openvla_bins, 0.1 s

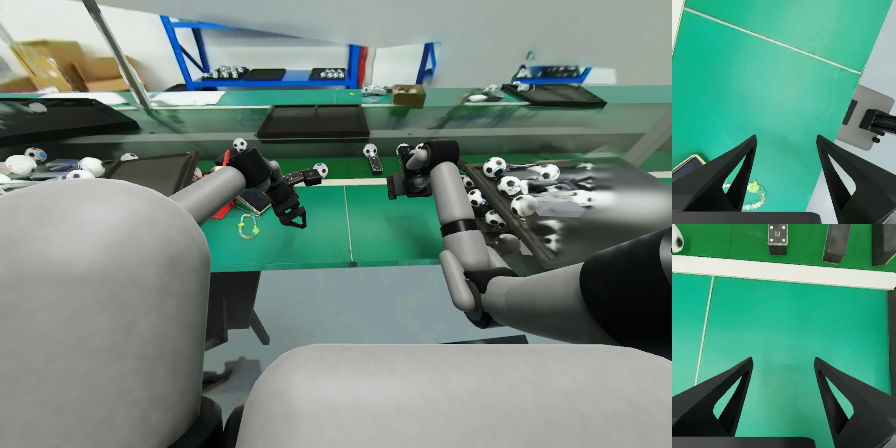R 203 -94 729, -6 20 98, 99 -9 7, 74. L -104 -22 662, 35 54 76, 37 66 -65, 74. Base. Camera 541, 0 -70 -72

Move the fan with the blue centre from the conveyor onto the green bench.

128 128 128 128 128 128 209 128 128 128 128 128 128 209 132 129 128
